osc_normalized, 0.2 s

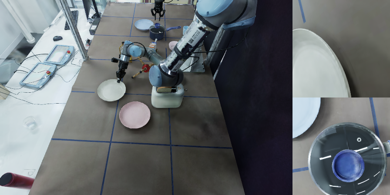R 307 -372 218, 1 0 -100, -98 19 0, 40. L 621 290 39, 28 62 -73, -29 -67 -68, 6. Camera 371 1121 1008, 1 -57 -82, -100 -4 1

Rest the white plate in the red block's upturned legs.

[0.000, 0.000, 0.000, 0.000, 0.000, 0.000, 0.10, -0.031, -0.026, 0.219, 0.000, 0.000, 0.000, 1.00]
